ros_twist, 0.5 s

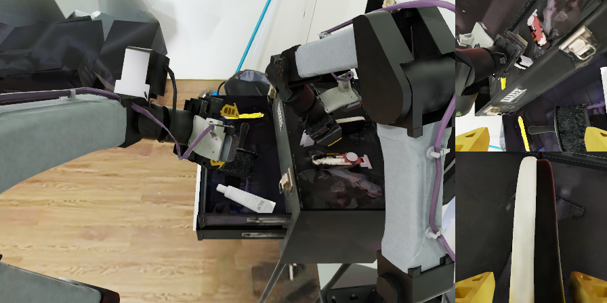R 397 -247 26, 9 -64 -76, -99 -14 0, 52. L 286 8 150, 20 -83 -52, -63 30 -71, 65. Camera -79 45 563, 62 -6 -78, -10 -100 0

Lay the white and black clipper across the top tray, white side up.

right_twist: {linear: {x: 0.000, y: 0.000, z: 0.001}, angular: {x: 0.00, y: 0.00, z: 0.00}}
right_gripper: {position: 0.012}
left_twist: {linear: {x: 0.000, y: 0.000, z: 0.000}, angular: {x: 0.00, y: 0.00, z: 0.00}}
left_gripper: {position: 0.066}
